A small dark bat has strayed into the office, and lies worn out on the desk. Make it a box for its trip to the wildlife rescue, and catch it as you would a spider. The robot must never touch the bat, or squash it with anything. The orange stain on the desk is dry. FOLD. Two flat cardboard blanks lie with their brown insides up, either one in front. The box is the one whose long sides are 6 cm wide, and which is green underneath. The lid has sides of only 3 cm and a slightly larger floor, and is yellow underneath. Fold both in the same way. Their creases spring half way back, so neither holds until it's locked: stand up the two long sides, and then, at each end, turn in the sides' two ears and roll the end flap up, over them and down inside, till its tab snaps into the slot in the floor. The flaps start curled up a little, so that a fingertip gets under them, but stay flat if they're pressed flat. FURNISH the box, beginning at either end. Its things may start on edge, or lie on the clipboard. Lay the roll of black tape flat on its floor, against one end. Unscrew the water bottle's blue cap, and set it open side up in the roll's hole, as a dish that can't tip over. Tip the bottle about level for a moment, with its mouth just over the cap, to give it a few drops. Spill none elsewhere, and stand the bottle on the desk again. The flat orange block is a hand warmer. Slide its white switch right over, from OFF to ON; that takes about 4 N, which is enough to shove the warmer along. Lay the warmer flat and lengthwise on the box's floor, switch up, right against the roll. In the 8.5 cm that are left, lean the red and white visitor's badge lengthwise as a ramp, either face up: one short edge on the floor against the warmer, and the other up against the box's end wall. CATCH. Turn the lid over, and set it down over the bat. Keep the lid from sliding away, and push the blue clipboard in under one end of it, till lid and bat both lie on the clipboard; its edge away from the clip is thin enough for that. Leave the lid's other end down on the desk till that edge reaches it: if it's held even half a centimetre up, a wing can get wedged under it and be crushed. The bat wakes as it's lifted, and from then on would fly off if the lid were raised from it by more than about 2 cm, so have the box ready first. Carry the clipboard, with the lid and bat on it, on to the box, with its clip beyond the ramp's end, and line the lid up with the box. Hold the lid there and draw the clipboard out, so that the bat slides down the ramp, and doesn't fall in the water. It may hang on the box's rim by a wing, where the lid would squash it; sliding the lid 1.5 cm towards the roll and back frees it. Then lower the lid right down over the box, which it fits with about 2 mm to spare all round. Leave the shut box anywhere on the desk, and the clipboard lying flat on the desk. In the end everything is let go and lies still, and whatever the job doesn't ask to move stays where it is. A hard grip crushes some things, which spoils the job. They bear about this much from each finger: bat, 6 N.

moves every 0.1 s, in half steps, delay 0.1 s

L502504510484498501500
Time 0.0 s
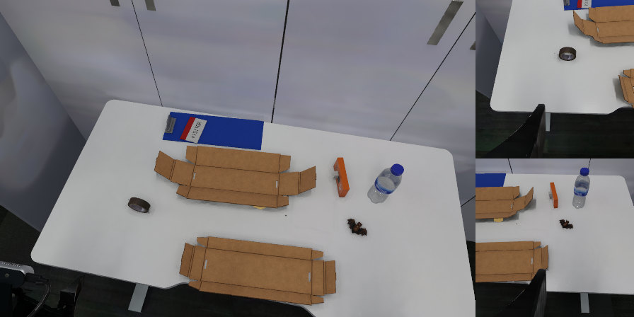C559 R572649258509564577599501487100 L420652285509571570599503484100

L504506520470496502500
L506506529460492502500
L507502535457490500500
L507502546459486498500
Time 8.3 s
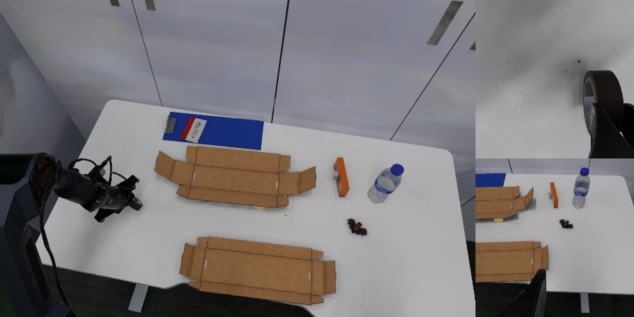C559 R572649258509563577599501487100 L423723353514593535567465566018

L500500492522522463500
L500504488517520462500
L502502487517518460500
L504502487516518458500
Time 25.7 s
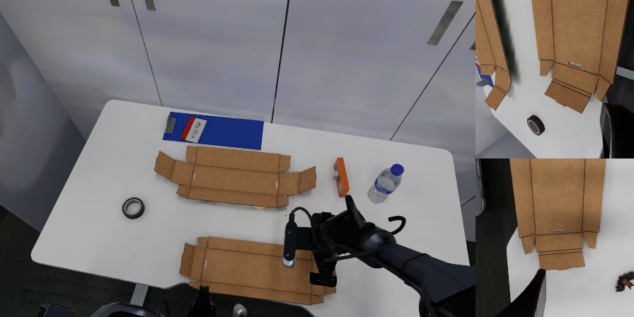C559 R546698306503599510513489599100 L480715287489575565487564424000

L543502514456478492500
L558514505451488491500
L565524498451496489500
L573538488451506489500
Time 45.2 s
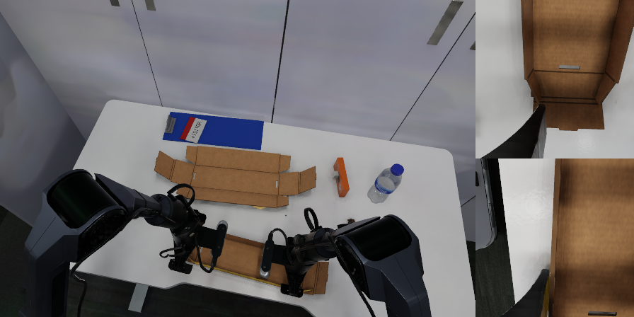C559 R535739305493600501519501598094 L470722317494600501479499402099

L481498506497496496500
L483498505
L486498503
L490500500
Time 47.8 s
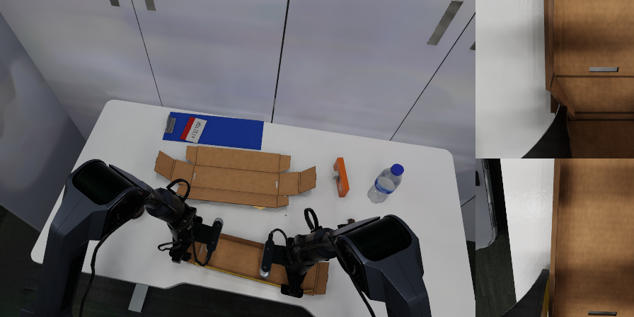C559 R535739305493600500519501598094 L468734323497600500476499403067

L516504497500502502493
L517504495498502500495
L514504497
L510504498
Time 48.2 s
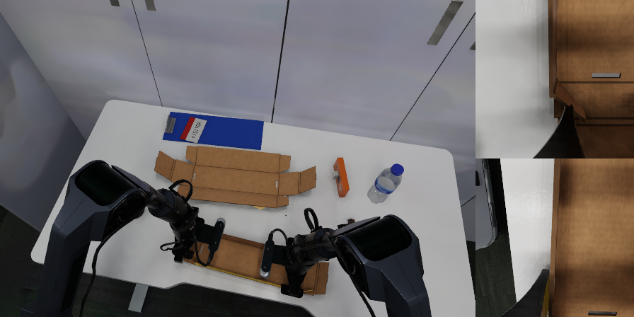C559 R535739305493600500519501598094 L469734324498600500475500403060

L507474495
L505444495
L505450495498456500485
L503470493498412500485
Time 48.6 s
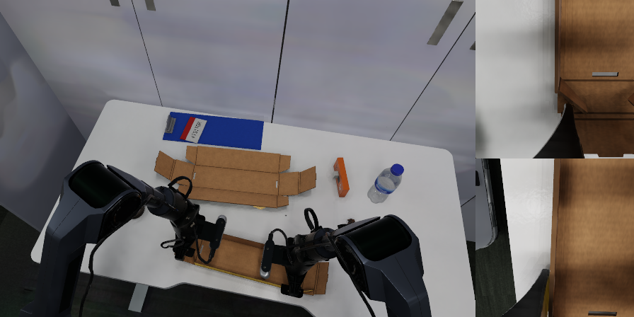C559 R535739305493600500519501598094 L470729325498600501477500403056

L498492488496378501478
L498498488494366501484
L498496490496364499479
L498496490496364499485
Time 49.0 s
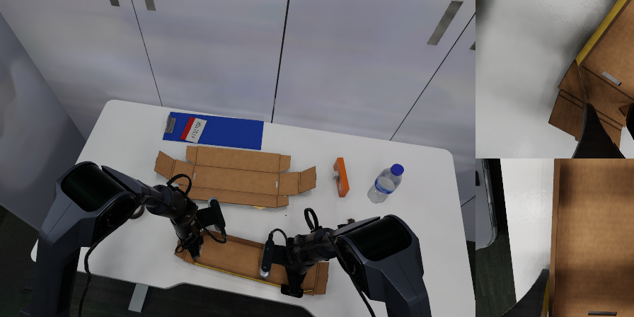C559 R535739305493600500519501598094 L471727325499600499541499409026

L499498492496364499478
L500498492496364499484
L485496495485410495500
L469494498475454486500
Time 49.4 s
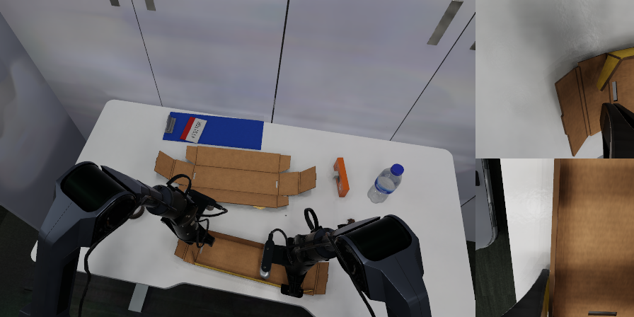C559 R535739305493600500519501598094 L470727325502600497592498461000

L453492501468488480500
L452490503465500476500
L458492504468506471500
L463498507472508469500
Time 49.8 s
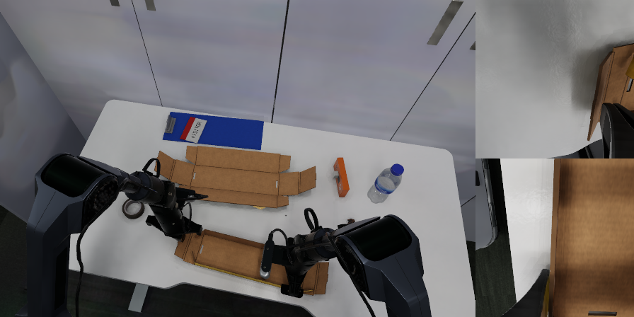C559 R535739305493600500519501598094 L462727326513597482596483476000

L468514502475508464500
L473522499480506461500
L487540496484504460500
L499556496487504462500
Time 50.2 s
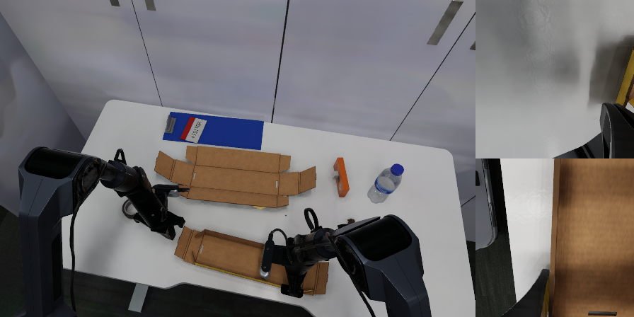C559 R535739305493600500519501598094 L455729328530590470590462477000

L529530490489504463514
L554496484491504465510
L568476483491504461523
L570474483487502456517
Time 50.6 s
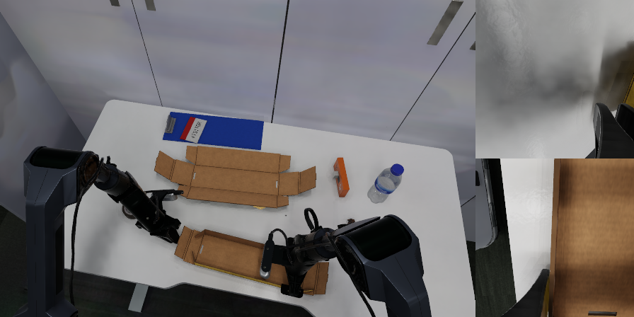C559 R535739305493600500519501598094 L458733327546582465581445479015

L569490479490504469505
L565502479493502485500
L552506484497502494500
L542506486502502512500
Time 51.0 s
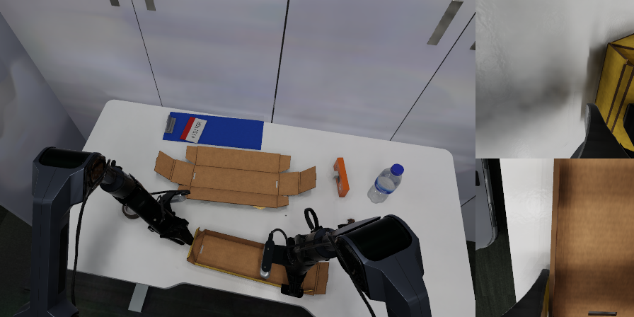C559 R535739305493600500520501598094 L467732325557573463573434482025

L530506488506502529500
L524506489512498541500
L517508493518496543500
L511510496524492542500
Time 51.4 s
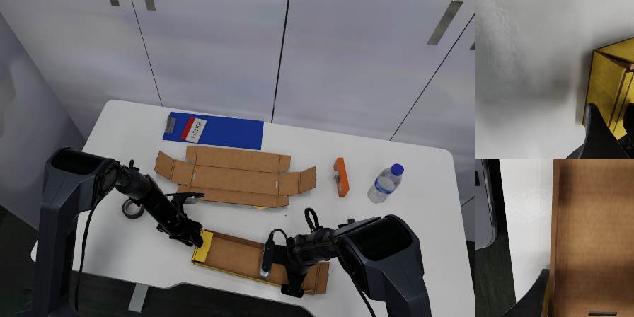C559 R535739305493600500520501598094 L473732323546582466581446478025

L507512497528490540500
L506514497533490536500
L504514497535490534500
R500500500500500500508 L502516500538490529495
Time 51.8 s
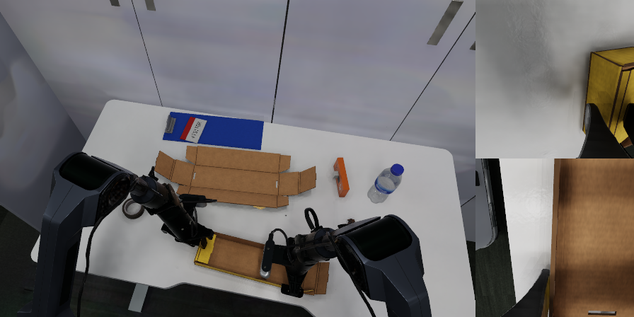C559 R535739305493600500520501598094 L475732323528594482591468475025

L500514502541492525495
L499512504545492520500
L497510507546494518500
L495512507546494516492
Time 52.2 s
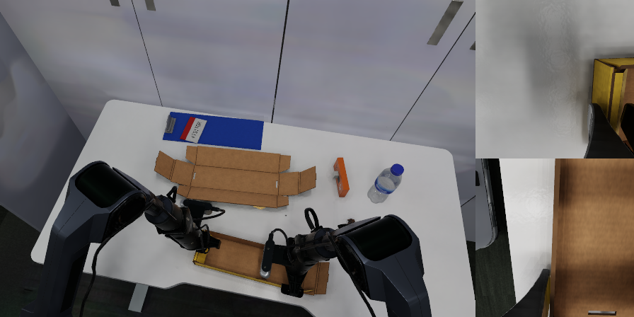C559 R535739305493600500520501598094 L475734323516599506595486473021

L489514506544494516492
L489514504529496511500
L490510502513498506500
L491508498
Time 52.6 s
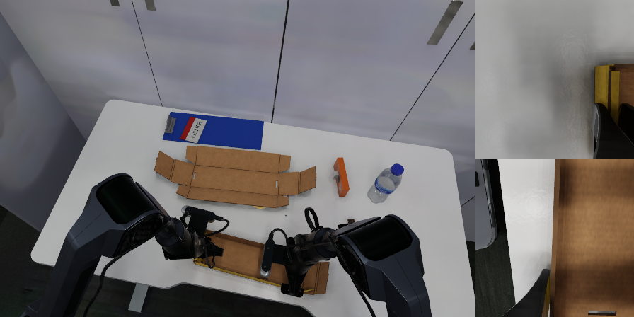C559 R535739305493600500520501598093 L476735324509596526596498473014

L491508498
L493508497
L493508497
L494506499
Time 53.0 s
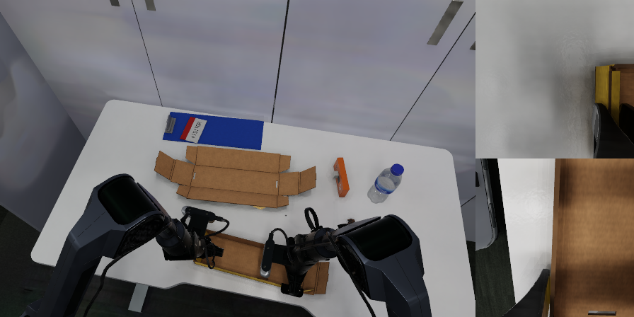C559 R535739305493600500520501598093 L475735324509596527596499473013

L494506499
L495504497
L495504497
L495502497
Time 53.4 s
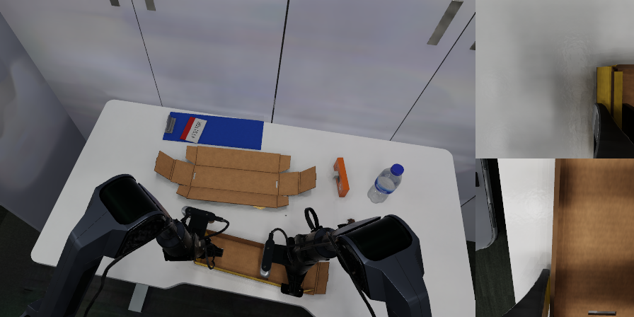C559 R535739305493600500520501598093 L475735325509596528596499473013

L497502496
L497502496
L497502496
L497502496
L497502496
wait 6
L500500500500500500487
L500500500500500500487
L500500500500500500493
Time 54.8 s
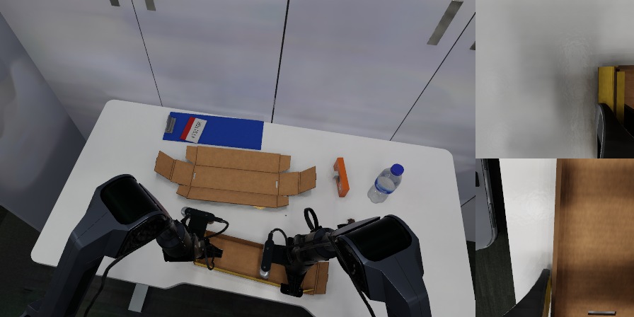C559 R535739305493600501520501598093 L475736324508596528596499473008

L500498502500500500493
L502500502500500500493
hold
L500500502
L502500502
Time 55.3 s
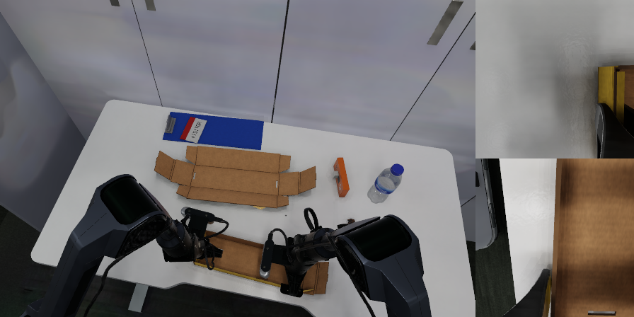C559 R535739305493600501520501598093 L475736324508596528596499473008

L502500502
L502500502
L500500500
R500500500500500498514
hold
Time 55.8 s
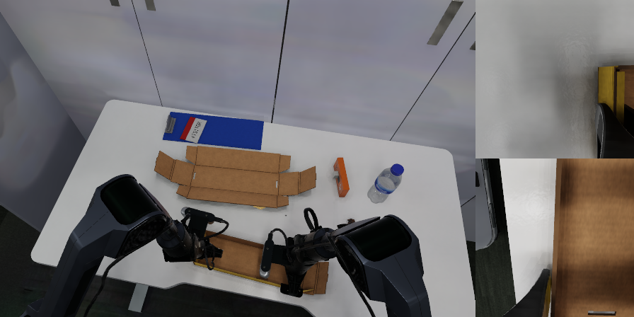C559 R535739305493600501519501598094 L475736324508596528596500473008

hold
hold
hold
hold
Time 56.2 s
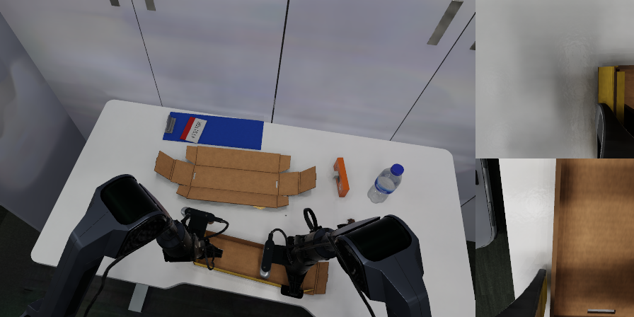C559 R535739305494600501519501598099 L475736324508596528596500473008

R498472502
R498446502
R524452496500502498500
R548472487499506494500
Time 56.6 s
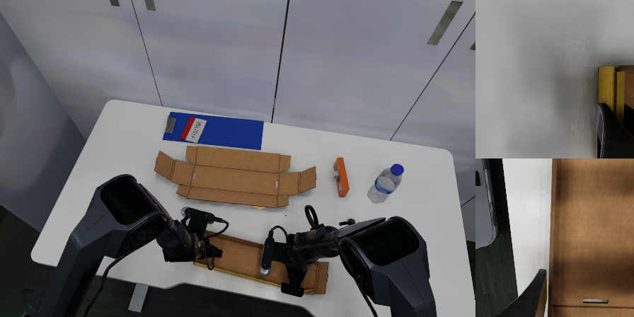C559 R535734305494600501520501598099 L475736324508596528596500473008

R567490479498508490500
R574496482498508488500
R563508488500506490500
R556518493500506492500
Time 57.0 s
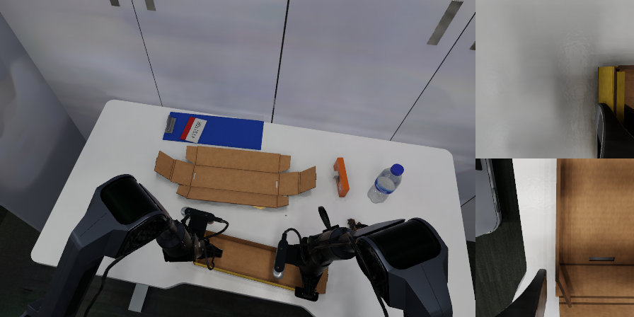C559 R545732302500600498523502597099 L475736324508596528596500474008

R532516498501504496490
R514512499502502500490
R502506502502502502484
R500504500502500502488
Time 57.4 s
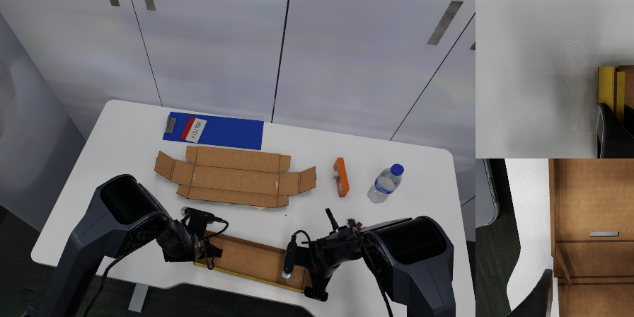C559 R551733301503600497525502597087 L475736324508596528596499474008

R496504501502500500483
R494504501502500500488
R491504504502500500490
R487504505502500502495
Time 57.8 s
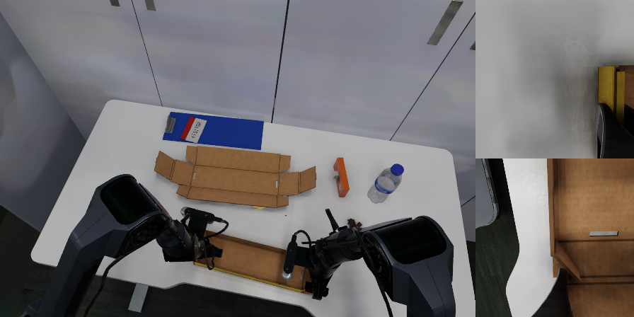C559 R551733301503600497526502597067 L475736324508596528596499474008

R485502505502500502494
R483502507
R485502509
R487502509
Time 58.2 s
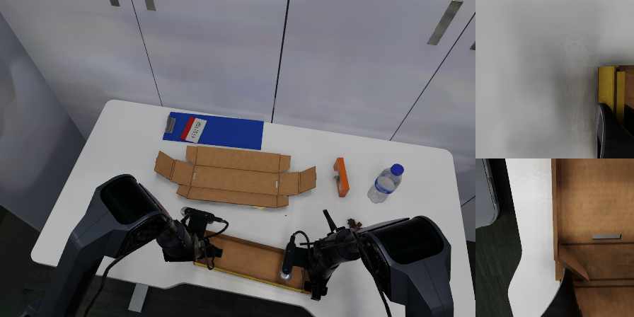C559 R550734301503600497526502597060 L475736324508596528596499474008

R489470508
R489440508
R491446506502544502484
R494468499500590502484
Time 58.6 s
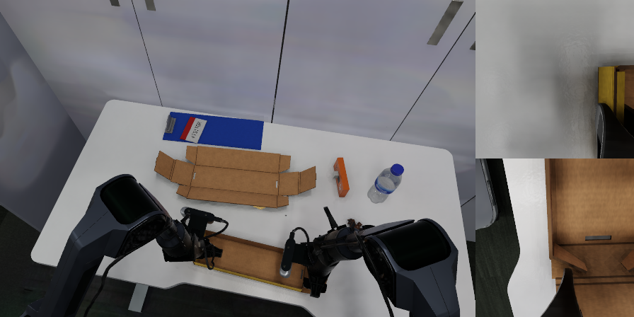C559 R549729302502600499528500596056 L475736324508596528597499474008

R497490494498624502478
R497496494498634502485
R497496494499636504478
R495496497499638504484
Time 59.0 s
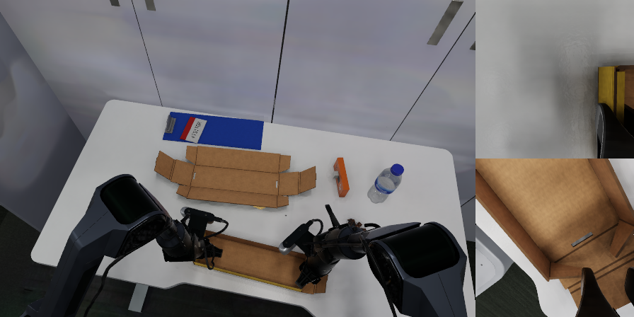C559 R547727302501600498580500560027 L475736324508596528597499474008

R495496497499638504478
R496496499500640502484
R511494496492592514500
R527492491486546525500
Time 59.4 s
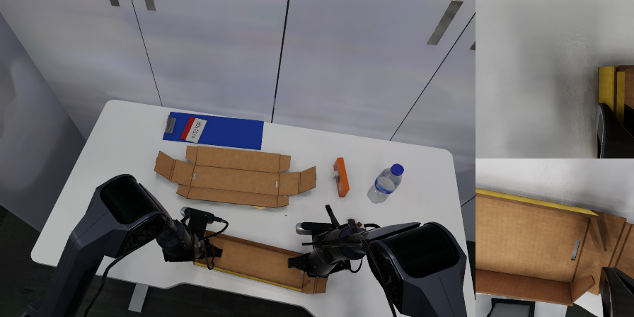C559 R546727303499600498599501489000 L475736324508596528597499474008

R540490486482512534500
R544490484481500538500
R539494482485494541500
R536498487490494543500
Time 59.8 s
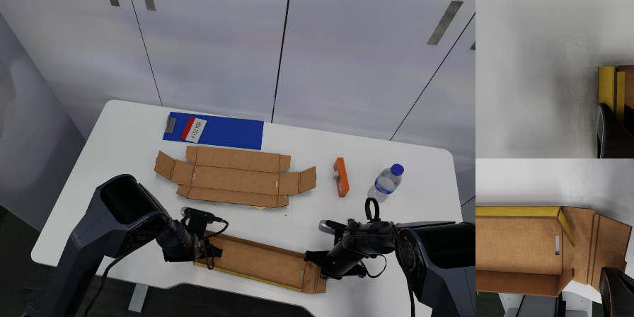C559 R553726301481598489595516474000 L475736324508596528597499474008

R529510490498494543500
R523518494504496544500
R510538500508496543500
R501554504510496541500
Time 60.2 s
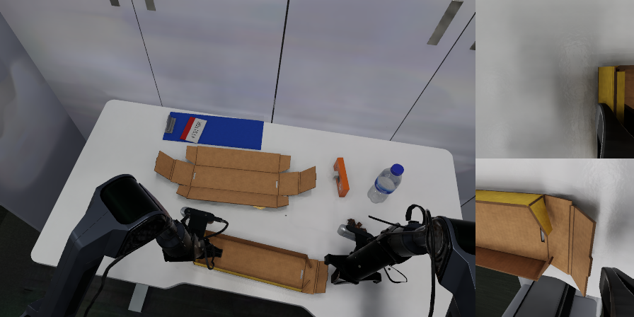C559 R560728298459590486590537475000 L475736324508596528597499474008

R472526511511498537514
R446492518511498535510
R433474523511500539524
R429474522513498544518
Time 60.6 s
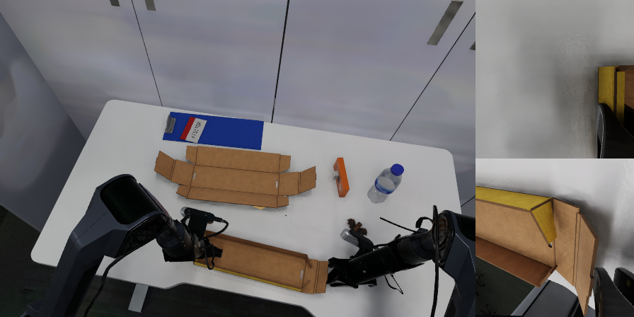C559 R557732299443581490581554477015 L475736324508596528597499474008

R432490519510498529505
R438500518504498511500
R450504516502498500500
R461504511497500484500
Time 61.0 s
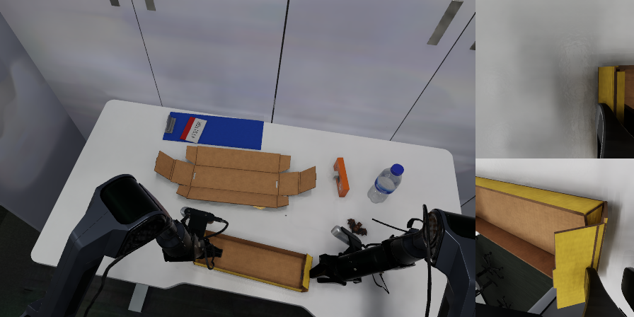C559 R547730302433574493573565480025 L475736324508596528597499474008

R475506509492502467500
R483508507489502455500
R489508506488502449500
R491508504488502449500
